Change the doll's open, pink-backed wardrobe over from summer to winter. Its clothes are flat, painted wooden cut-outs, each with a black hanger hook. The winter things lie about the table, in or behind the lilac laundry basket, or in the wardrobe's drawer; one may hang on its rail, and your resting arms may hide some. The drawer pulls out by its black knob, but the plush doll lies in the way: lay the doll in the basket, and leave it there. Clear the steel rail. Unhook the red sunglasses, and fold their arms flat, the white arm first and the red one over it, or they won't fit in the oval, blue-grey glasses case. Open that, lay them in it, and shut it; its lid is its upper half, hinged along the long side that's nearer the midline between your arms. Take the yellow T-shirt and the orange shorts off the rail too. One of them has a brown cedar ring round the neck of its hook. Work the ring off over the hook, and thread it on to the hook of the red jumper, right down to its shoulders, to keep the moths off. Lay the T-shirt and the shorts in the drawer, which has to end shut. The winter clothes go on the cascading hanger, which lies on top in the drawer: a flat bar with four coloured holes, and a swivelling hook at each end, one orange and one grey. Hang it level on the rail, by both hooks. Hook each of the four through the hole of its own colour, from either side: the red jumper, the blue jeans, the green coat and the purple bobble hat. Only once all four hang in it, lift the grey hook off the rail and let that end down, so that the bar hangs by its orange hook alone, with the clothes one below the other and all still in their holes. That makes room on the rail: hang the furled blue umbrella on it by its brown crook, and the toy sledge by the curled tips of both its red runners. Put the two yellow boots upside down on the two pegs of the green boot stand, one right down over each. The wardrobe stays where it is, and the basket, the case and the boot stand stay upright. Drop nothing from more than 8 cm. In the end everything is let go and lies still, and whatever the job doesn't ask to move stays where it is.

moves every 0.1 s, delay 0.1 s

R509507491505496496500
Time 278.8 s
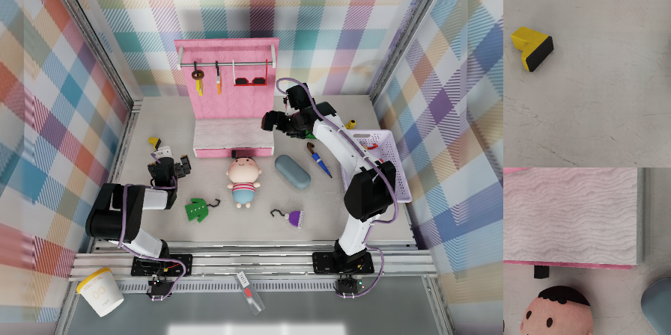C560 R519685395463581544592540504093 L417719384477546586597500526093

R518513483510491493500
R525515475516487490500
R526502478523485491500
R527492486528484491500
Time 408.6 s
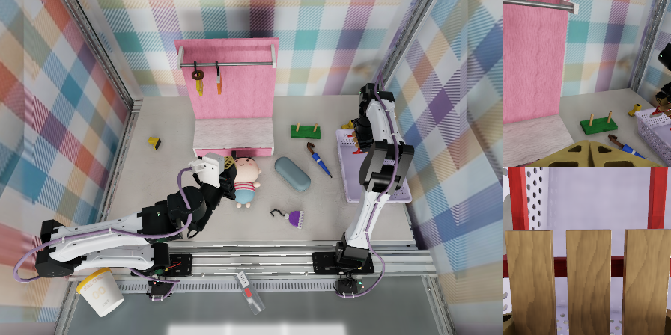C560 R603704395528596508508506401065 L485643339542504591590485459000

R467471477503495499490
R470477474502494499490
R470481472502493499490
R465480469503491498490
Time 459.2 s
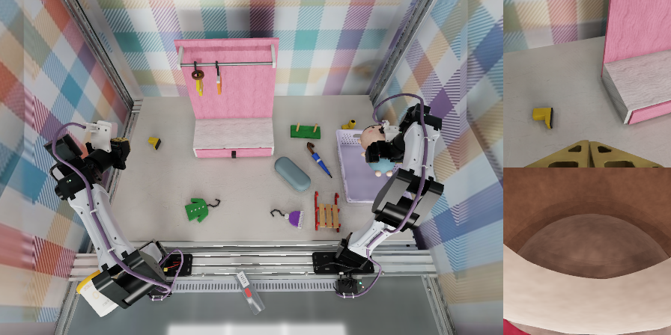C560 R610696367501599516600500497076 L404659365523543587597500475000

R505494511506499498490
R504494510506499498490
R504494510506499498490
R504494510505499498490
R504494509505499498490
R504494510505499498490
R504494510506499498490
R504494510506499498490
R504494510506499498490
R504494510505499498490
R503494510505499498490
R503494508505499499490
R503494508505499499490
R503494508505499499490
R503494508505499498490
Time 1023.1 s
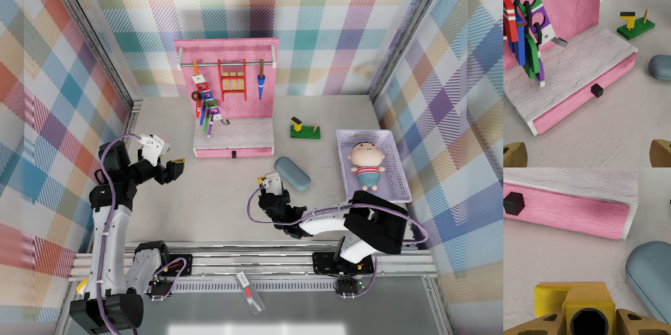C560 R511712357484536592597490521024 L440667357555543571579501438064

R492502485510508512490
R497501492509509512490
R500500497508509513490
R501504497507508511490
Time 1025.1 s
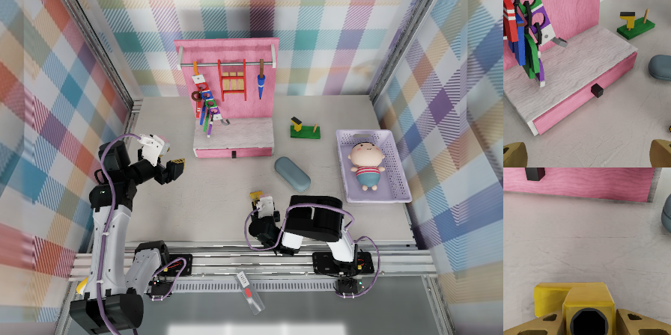C560 R505728348484526595598497517024 L440667357555543571579501438064

R505493503502504503490
R505493503502504503490
R505493503502504503490
R505493503502503503490
R504494502502503502490
R502494502501502502490
R501495502
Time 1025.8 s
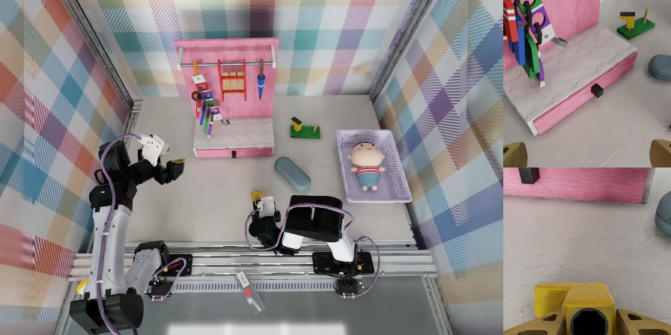C560 R506728349486524596599497515024 L440667357555543571579501438064

R501495502
R500495501
R501495501
R501495502
R501495502
R500495501
R500495501
R501495502
R500495502
R500495501
R500495501
R500495502501500501523
R500495501501500501523
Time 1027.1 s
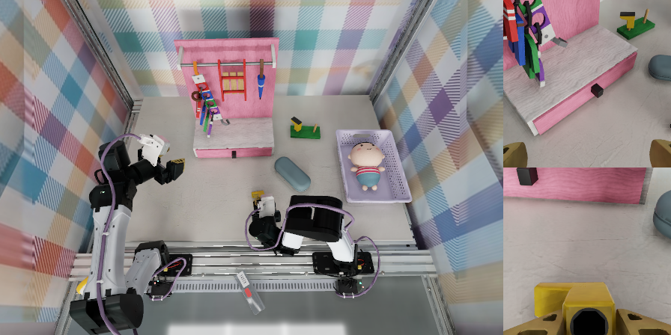C560 R506727349487524596599497514026 L440667357555543571579501438064

R500495501501500501520
R501496501
R501496501
R501496501
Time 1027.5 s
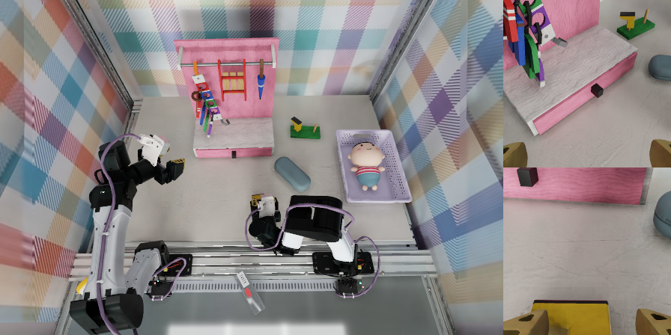C560 R506727349486524596599498514045 L440667357555543571579501438064

R500496501
R501496501
R501496501
R501496501
R501487501
R500478501
R500472502494500500500
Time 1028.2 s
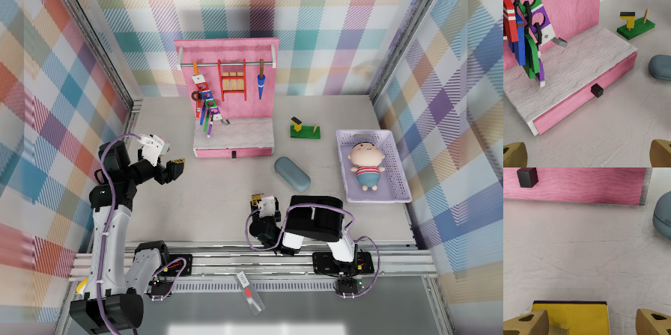C560 R506726349486524596599499514045 L440667357555543571579501438064

R501474502487499498500
R500485502480498496500
R499497501474497494500
R502509499470496491500
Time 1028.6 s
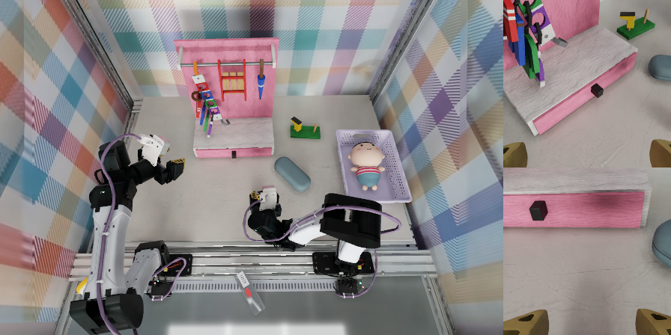C560 R504713350485532594599507514045 L440667357555543571579501438064

R505513496468495491500
R505512495467495492500
R505509494467495493500
R503506493467495495500
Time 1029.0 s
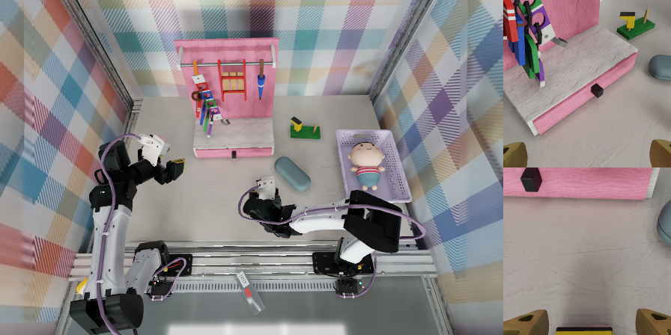C560 R505715351485553583599505514045 L440667357555543571579501438064

R503504491467495496500
R503502490467495497500
R503500489467495498500
R503501488467495498500
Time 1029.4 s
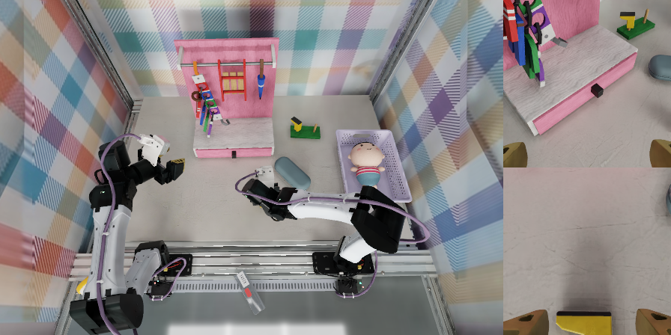C560 R505715353485574566599507515045 L440667357555543571579501438064

R503503486466495497500
R503507485466494495500
R504508483465494495500
R505506482465493495500
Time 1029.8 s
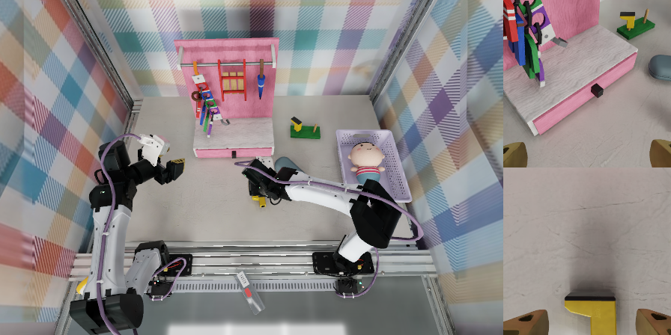C560 R504714353485590541599511513045 L440667357555543571579501438064

R505504482465493496500
R505504481465493496500
R506505479465493496500
R506509477470494496500
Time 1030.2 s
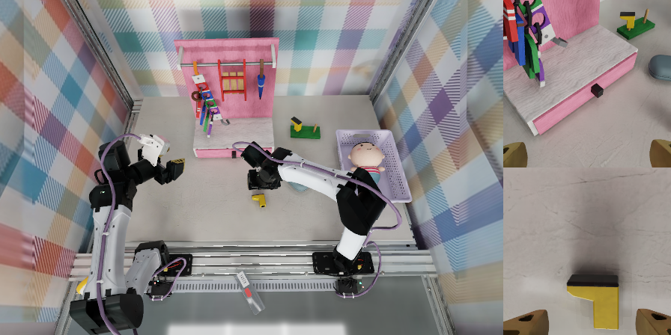C560 R504715354486598516599512512045 L440667357555543571579501438064

R507511476476494496500
R506510476481495496500
R505507481484496497500
R503505486487497498500
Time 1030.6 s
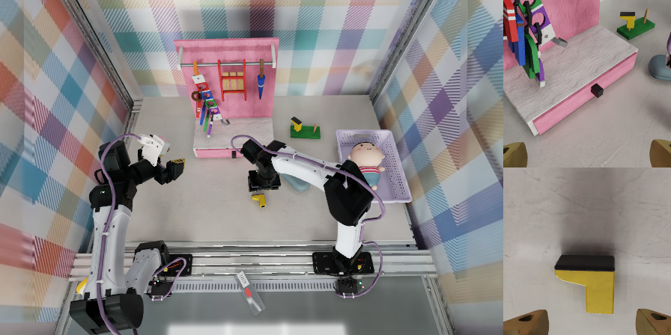C560 R505720350490600500599510513045 L440667357555543571579501438064

R503505487487498498500
R503505488488498497500
R503504489488498498500
R504501489490498498500
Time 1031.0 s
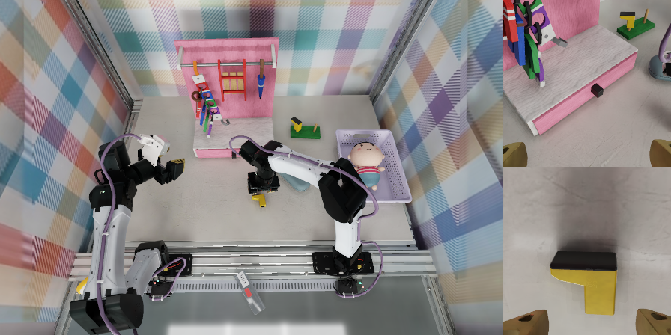C560 R505722350492600496599508514045 L440667357555543571579501438064

R504498489491499499500
R504496490492499499500
R503496490492499500500
R503496490492499500500
R503496491492499500500
R503496491492499500500
R504496491492499500500
R504496491492499500500
R504496491492499499500
R503496491492499499500
R503496491492499499500
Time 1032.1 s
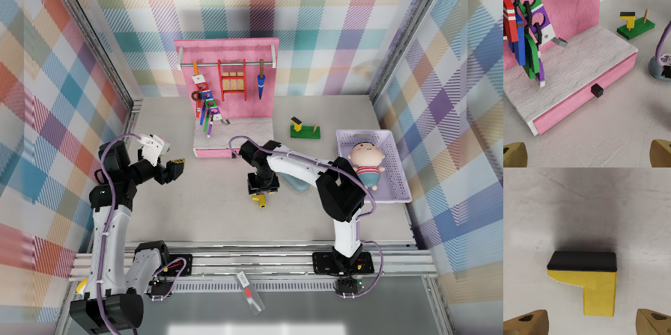C560 R505723349493600494599508514045 L440667357555543571579501438064

R503497491492499499500
R504498490492499499500
R504498490492499499500
R504498491493499499500
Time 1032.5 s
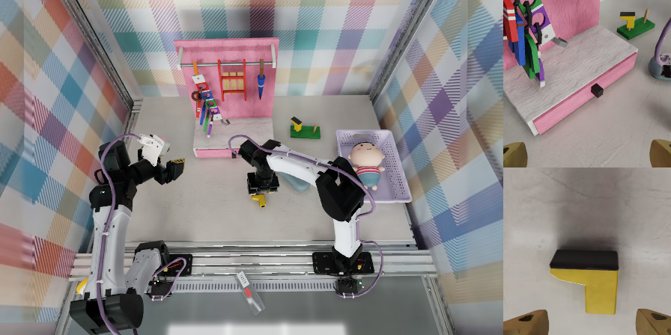C560 R505722349493600493599508514045 L440667357555543571579501438064

R504498492494499499500
R504498493494499499500
R504498493494499499500
R504498493494499499500
R504498493494499500500
R504498493494500500500
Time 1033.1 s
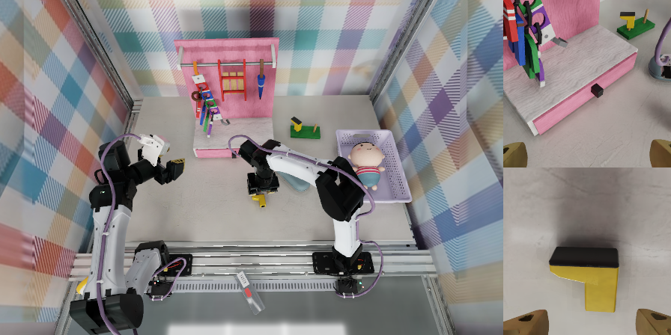C560 R505722348493599492599508514045 L440667357555543571579501438064

R504498493495500499500
R503499493496500499500
R502499494496500499500
R502499494496500499500
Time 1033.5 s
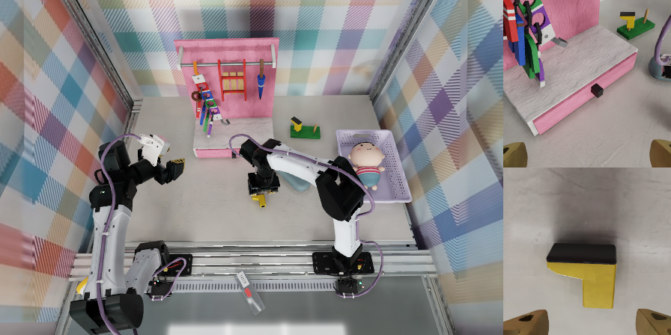C560 R505722348493599491599508514045 L440667357555543571579501438064

R502499494496500499500
R504508488495498497500
R505515484495498495500
R505519481494497494500
R506517483495498495500
R505512487496498496500
R504512490496499496500
